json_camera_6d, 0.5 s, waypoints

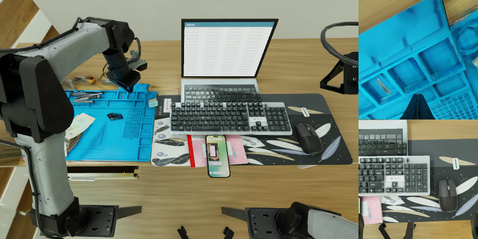R 349 -75 325, 3 1 100, 100 0 -3, 98. L -192 -117 628, 1 45 89, 86 45 -24, 1. Camera 564, -1 -45 -89
{"right": {"position": [0.349, -0.075, 0.325], "rotation": [0.000, -1.000, 0.010, 1.000, 0.000, -0.026], "gripper": 0.098}, "left": {"position": [-0.192, -0.117, 0.628], "rotation": [0.507, -0.773, 0.382, 0.862, 0.447, -0.239], "gripper": 0.001}}

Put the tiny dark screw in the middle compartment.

{"right": {"position": [0.349, -0.075, 0.325], "rotation": [0.000, -1.000, 0.010, 1.000, -0.001, -0.025], "gripper": 0.098}, "left": {"position": [-0.197, -0.115, 0.641], "rotation": [0.511, -0.767, 0.388, 0.860, 0.450, -0.242], "gripper": 0.000}}
